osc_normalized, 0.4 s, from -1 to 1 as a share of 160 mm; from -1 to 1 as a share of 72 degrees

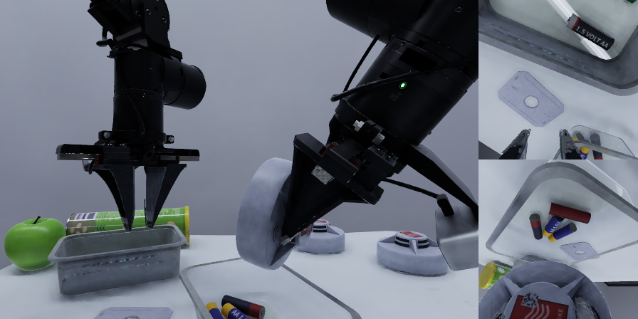R 212 -75 123, 38 49 -78, -86 50 -10, 44. L 309 100 101, -6 1 -100, 72 -70 -5, 20. Camera -46 -30 183, 100 3 -4, 3 -100 -2

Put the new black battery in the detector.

[-0.029, -0.015, 0.008, -0.270, 0.234, -0.004, 1.00, 0.183, 0.024, 0.014, -0.058, 0.034, -0.502, 0.55]
